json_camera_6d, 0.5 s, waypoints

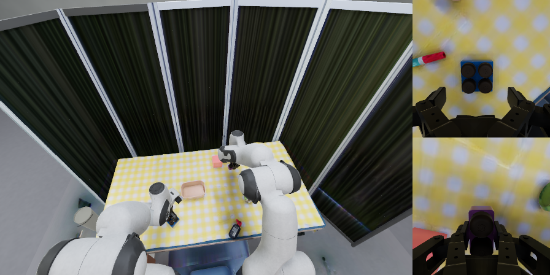R 195 205 1253, 3 70 71, 36 66 -66, 31. L -215 457 1013, 3 69 72, 74 47 -48, 85. Camera 1138, -3 -70 -72
{"right": {"position": [0.195, 0.205, 1.253], "rotation": [0.932, -0.279, 0.233, 0.362, 0.655, -0.663], "gripper": 0.031}, "left": {"position": [-0.215, 0.457, 1.013], "rotation": [0.667, -0.548, 0.505, 0.744, 0.467, -0.478], "gripper": 0.085}}

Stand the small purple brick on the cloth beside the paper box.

{"right": {"position": [0.195, 0.200, 1.242], "rotation": [0.935, -0.274, 0.224, 0.352, 0.661, -0.662], "gripper": 0.018}, "left": {"position": [-0.215, 0.456, 1.014], "rotation": [0.662, -0.548, 0.512, 0.749, 0.459, -0.477], "gripper": 0.085}}
